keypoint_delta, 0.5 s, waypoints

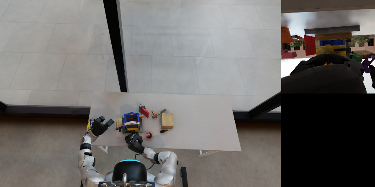R -23 1039 254, 0 26 96, -100 -6 2, 7, tips -19 83 125, -18 94 120, -51 43 53. L -163 1007 311, 61 57 55, 58 -79 17, 25, tips 20 65 126, 15 92 124, 47 33 51. Camera 1110, 1 89 45, 100 -2 0

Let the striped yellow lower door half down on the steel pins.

R500507502495500500509501500t500500500i500500500 L500500500503497501498504499t500500500i500500500
